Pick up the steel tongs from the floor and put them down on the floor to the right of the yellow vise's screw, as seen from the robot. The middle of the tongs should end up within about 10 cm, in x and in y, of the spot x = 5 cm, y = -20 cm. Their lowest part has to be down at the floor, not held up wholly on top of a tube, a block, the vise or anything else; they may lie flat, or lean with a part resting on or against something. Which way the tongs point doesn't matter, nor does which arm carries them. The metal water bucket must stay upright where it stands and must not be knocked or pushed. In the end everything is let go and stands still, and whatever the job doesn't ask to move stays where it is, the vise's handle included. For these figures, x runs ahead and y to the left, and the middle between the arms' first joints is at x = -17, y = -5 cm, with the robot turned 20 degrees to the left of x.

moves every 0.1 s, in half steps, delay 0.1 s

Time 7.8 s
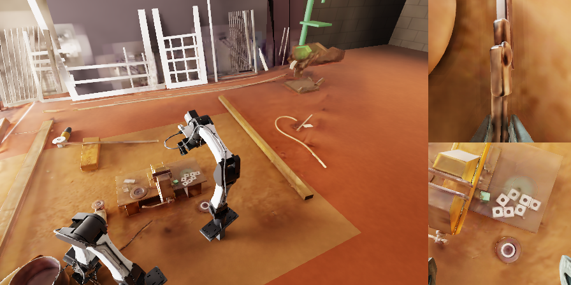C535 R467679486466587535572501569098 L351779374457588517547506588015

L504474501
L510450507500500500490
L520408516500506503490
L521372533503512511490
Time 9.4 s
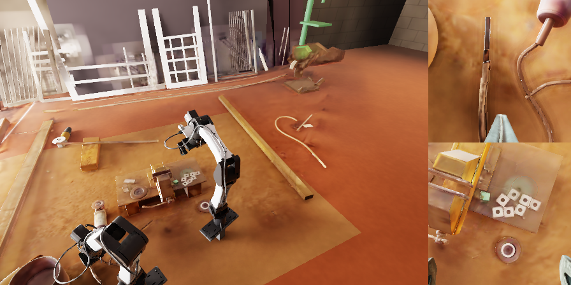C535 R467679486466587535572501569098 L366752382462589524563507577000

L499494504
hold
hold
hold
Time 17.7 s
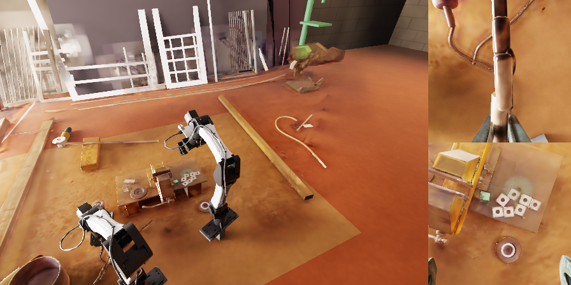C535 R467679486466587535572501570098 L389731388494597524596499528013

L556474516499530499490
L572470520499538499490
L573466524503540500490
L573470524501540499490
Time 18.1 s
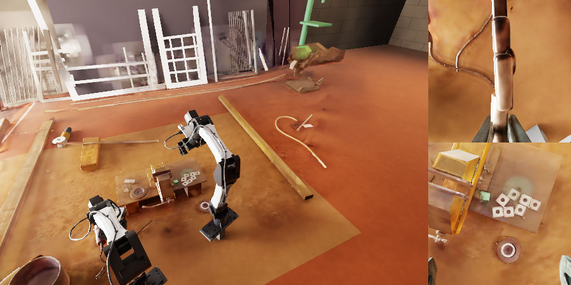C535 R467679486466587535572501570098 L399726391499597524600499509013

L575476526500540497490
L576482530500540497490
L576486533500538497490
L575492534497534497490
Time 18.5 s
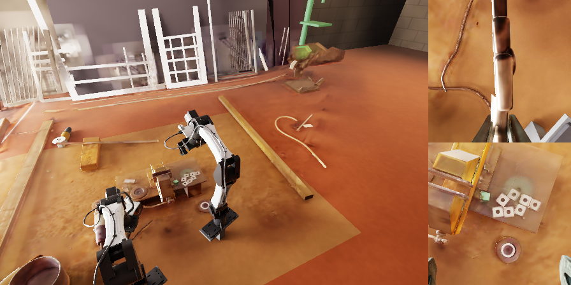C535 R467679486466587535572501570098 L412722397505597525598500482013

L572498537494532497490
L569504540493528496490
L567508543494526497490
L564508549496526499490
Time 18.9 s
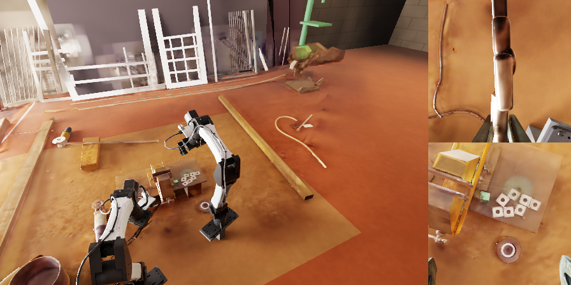C535 R467679486466587535572501570098 L425720403512597523591499460013

L564510549494526500490
L563514550494524500490
L561516551494524500490
L561520551494524500490
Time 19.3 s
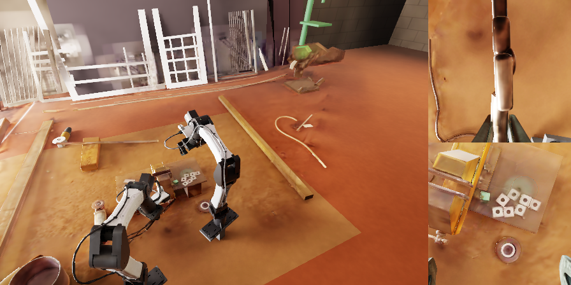C535 R467679486466587535572501570098 L437721412516597520582498443013

L561520551496524502490
L561524551497526500490
L561526551497526500490
L561528551494528500490
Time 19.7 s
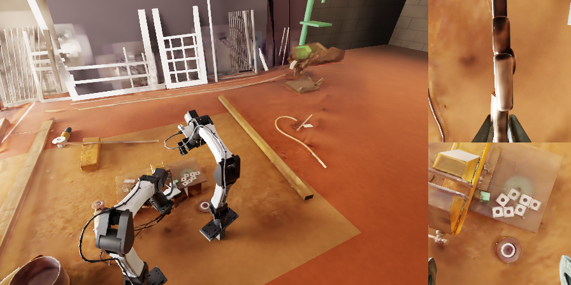C535 R467679486466587535572501570098 L448723421518597517573498432013

L563532550494528500490
L561536551497528500490
L561538551497528500490
L560544547496526499490
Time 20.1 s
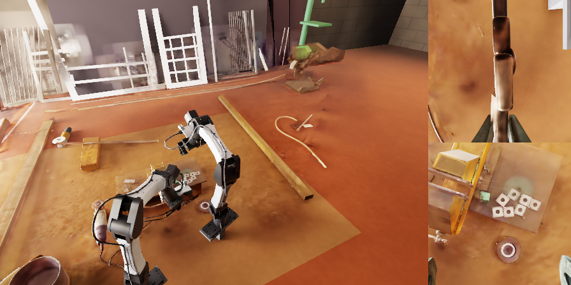C535 R467679486466587535572501570098 L458727431521597514563498422013

L560548547496526499490
L555556543496524499490
L551562542496522499490
L545570537494520500490
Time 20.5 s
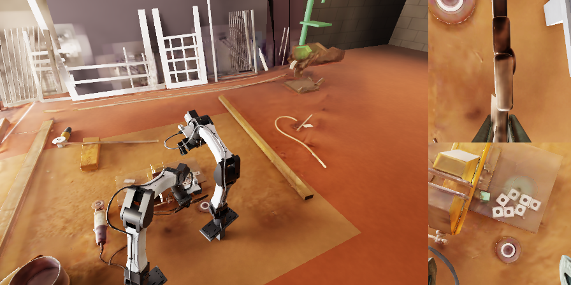C535 R467679486466587535572501570098 L468734439523597511552497415013

L541576532494516500490
L536584526494512500490
L530588520494510500490
L522592512494506500490
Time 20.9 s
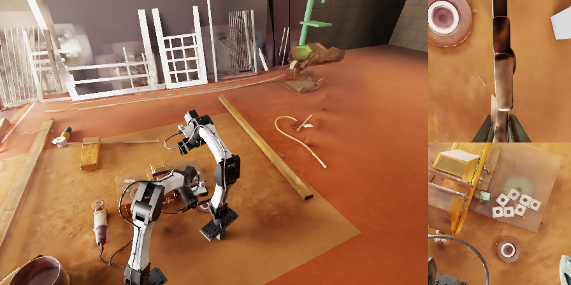C535 R467679486466587535572501570098 L475745446524597509545497411013

L516596509494504500490
L508600500493502502490
L501610487489500503490
L495616476486498503490
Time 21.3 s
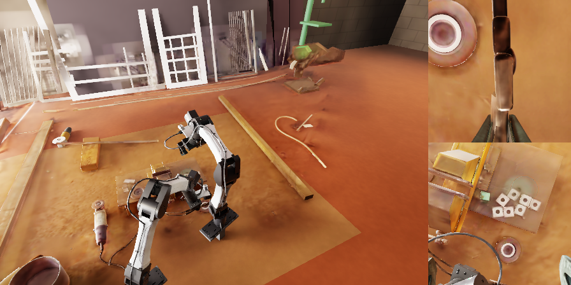C535 R467679486466587535572501570098 L479756452525596513544500410013

L490616466483498506490
L486596459482498505490
L486584462483498506490
L486576465486496503490
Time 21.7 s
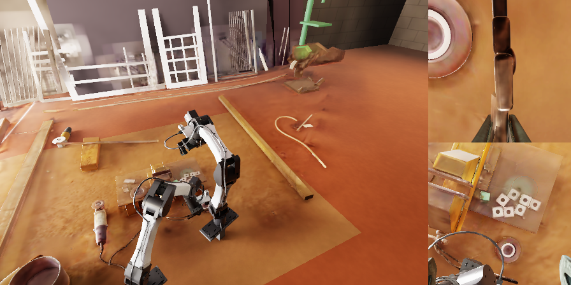C535 R467679486466587535572501570098 L479768452525596512543500410013

L487570467486496503490
L483570460485496505490
L484568458485496505490
L483564460485496505490
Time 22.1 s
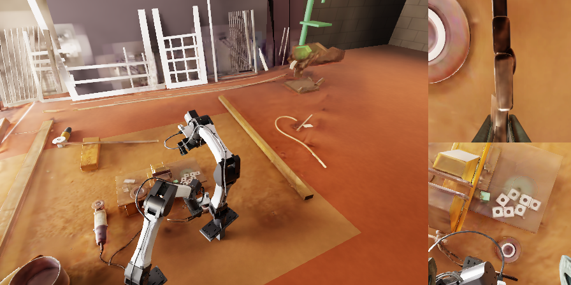C535 R467679486466587535572501570098 L480772453526596513544501410013

L483558460483496506490
L483556460485498505490
L484556461485498505490
L484558461485498505490
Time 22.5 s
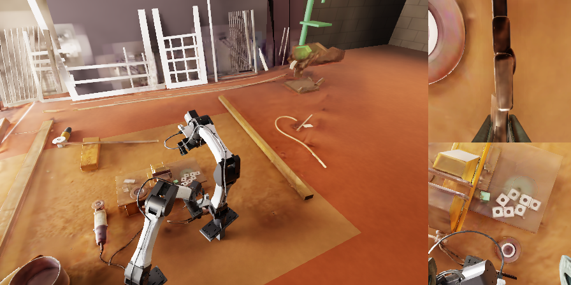C535 R467679486466587535572501570098 L480775453525596513544500410013

L484560461485496505490
L486554462486498503490
L484546461486498503490
L483542460485498505490
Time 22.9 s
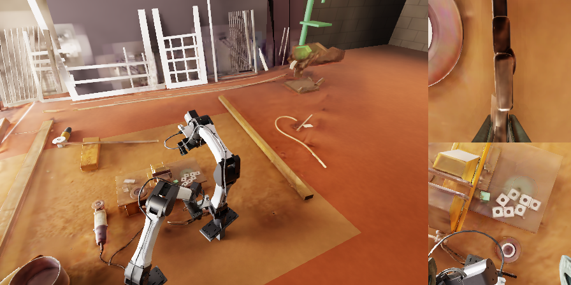C535 R467679486466587535572501570098 L480778453525596512544500410013

L483542460485498505490
L483542460485498505490
L483542460485496505490
L486536465487498505490
L491522478492498503490
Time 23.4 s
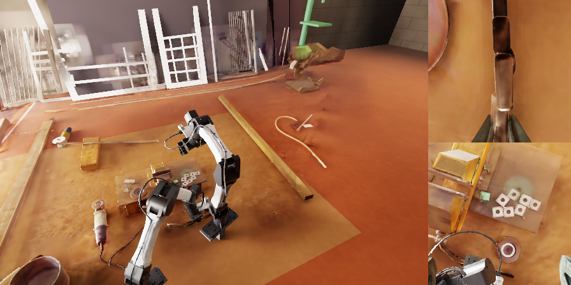C535 R467679486466587535572501570098 L479781450524597509544498410013

L495512487
L495512487
L497512489
L497510492
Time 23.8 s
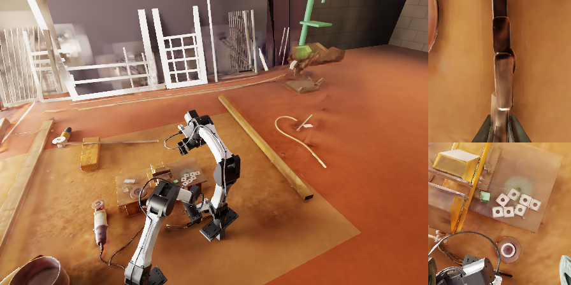C535 R467679486466587535572501570098 L478782449523597508545497411013

L498508493
L497506494
L498506496
L498506496
L498506496
L498506496
L498506496
L499500499
L499494501
L500494503
L500494503
L502494504501500499532
L502494504500500500532
L500492506501500499522
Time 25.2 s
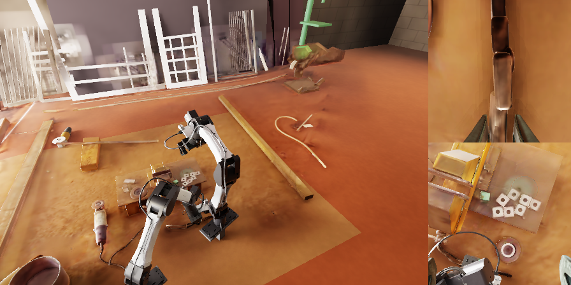C535 R467679486466587535572501570098 L478782448523597506545495411032

L500490511
L500490511
L499490510
L497472509
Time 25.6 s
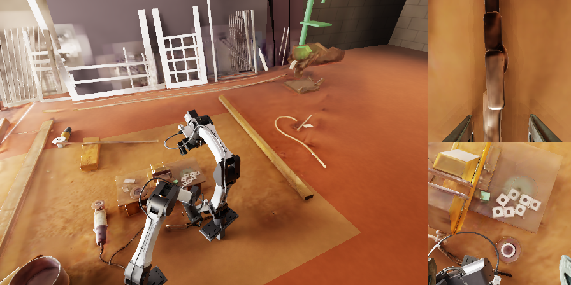C535 R467679486466587535572501570098 L478783448524597506545494411043

L497454509
L495418509506500500505
L495384514507500498505
L497342530517500494513
L506358546524500492510
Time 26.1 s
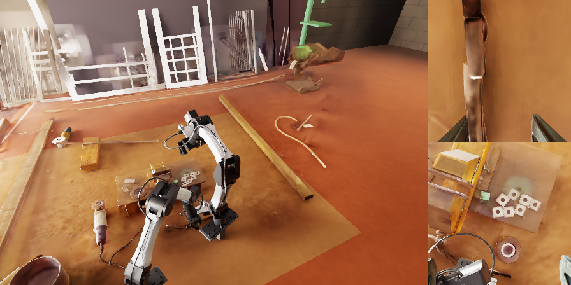C535 R467679486466587535572501570098 L475778441519598496545487412049

L509344555529500489505
L502352545524500492512
L494348538521502492512
L498360550526502489512
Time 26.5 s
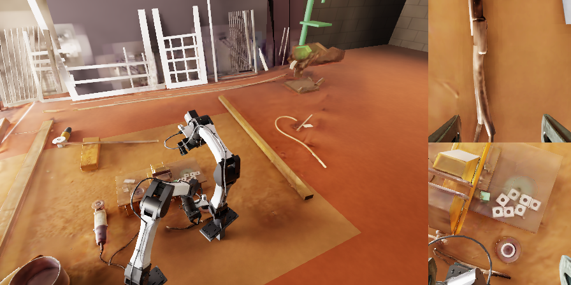C535 R467679486466587535572501570098 L475763440519598496545487412065

L496380548528502490507
L499408543524502492500
L500426538522502494500
L500432541522502494500
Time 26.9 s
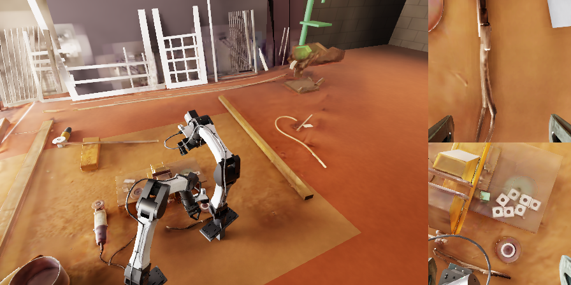C535 R467679486466587535572501570098 L474755441521598498546488412074

L500434541522502494500
L500434541522502494500
L500434541522502494500
L498442534520502494500
L499462521514502497500
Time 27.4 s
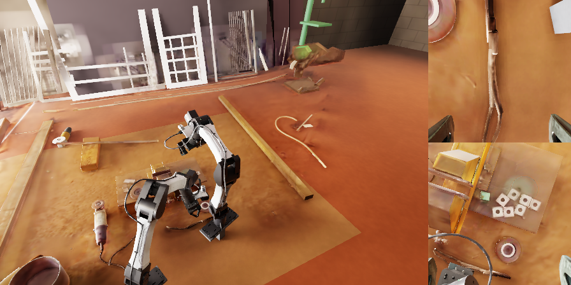C535 R467679486466587535572501570098 L474750445523597503545492411074

L499488507
hold
L499506499
L499506499
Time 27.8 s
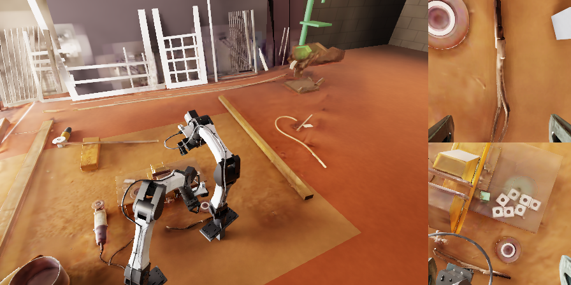C535 R467679486466587535572501570098 L474746446524597507544495410074

L499506499
L499506499
L499504499
L499504499
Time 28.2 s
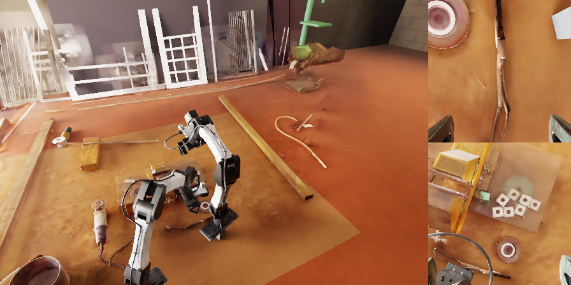C535 R467679486466587535572501570098 L474746446524597507544495410074

L499504499
L500504497
L500504497
L500504497
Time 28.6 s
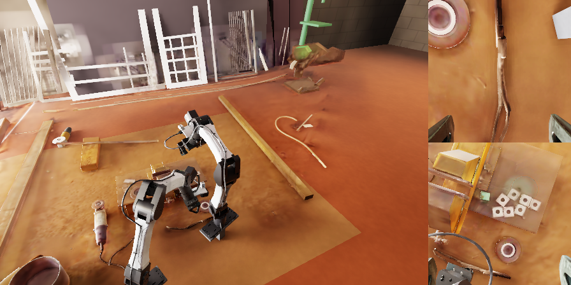C535 R467679486466587535572501570098 L474746446524597507544496410074

L500504497
L500504497
L500504497
L500504497
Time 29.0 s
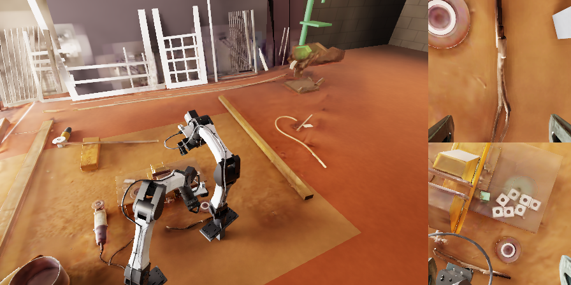C535 R467679486466587535572501570098 L474746446524597507544496410074

L500504497
L500504497
L500504497
L500504497
L500504497
L500504497
L500504497
L500504497
done
